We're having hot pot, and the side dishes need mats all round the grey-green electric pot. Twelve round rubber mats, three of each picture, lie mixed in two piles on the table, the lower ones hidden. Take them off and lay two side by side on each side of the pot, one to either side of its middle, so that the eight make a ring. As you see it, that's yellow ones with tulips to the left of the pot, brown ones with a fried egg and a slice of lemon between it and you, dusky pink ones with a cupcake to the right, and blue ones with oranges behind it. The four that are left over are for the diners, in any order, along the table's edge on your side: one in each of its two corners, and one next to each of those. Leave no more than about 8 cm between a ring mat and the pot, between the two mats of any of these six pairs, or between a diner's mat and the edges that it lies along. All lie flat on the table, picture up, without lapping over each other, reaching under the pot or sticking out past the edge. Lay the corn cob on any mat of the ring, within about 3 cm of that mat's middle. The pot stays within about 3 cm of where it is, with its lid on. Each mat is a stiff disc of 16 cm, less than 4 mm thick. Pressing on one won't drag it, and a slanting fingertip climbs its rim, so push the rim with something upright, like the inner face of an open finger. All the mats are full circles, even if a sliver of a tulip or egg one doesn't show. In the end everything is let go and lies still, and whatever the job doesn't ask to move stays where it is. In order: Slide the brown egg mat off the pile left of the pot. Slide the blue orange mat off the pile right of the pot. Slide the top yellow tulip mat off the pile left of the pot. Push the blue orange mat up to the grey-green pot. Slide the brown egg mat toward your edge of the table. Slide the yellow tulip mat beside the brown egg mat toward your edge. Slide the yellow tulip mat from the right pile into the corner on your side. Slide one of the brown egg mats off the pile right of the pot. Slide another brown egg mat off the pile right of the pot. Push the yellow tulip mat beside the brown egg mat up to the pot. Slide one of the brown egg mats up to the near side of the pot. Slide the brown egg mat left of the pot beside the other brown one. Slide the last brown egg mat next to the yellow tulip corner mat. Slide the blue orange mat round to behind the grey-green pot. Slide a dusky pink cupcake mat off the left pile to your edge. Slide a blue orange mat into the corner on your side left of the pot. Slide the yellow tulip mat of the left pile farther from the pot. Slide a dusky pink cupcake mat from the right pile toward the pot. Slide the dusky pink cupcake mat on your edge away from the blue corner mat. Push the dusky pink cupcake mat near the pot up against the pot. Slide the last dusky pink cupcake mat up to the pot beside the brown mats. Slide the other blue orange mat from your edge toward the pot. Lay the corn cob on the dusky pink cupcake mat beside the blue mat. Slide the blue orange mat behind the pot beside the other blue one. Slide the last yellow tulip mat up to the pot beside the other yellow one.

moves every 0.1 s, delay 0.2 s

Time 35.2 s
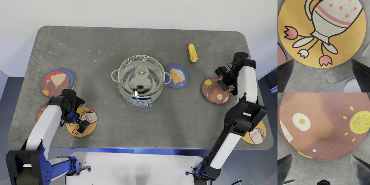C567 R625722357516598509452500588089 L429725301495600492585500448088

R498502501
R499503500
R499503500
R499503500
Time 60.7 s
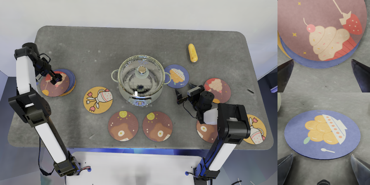C567 R570736360461542582590500543089 L395721367514598516429499570088

R500507497 L498508497
R501507497 L499508497
R501506497 L499507498
R501506498 L499505499
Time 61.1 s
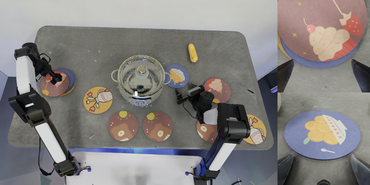C567 R570736360461541582591500543089 L395721367514598515428500570088

R501506498
R501505498
R501505498
R502505498
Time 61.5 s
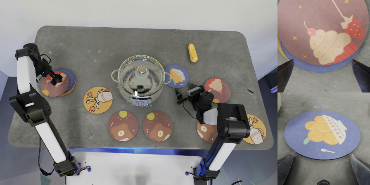C567 R570736360461541583591500542089 L394723366513598513428500569088

R502505498
R501505498
R501505498
R501504498
R501504498
R499503503 L507503507
R496501509 L514506513500501500500
R494500513498499499500 L522511520500503499500
R494499515499498499500 L524514524501503500500
R495499511 L517511517
R494500514500496500500 L511511512
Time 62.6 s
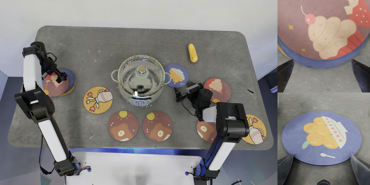C567 R568736364461543582590500543089 L400726372513598512430501571088

R492499520500494500500 L505512510501500500500
R490499522500492500500 L500511504
R489499521500491500500 L496506498
R488499521500491500500 L492502494
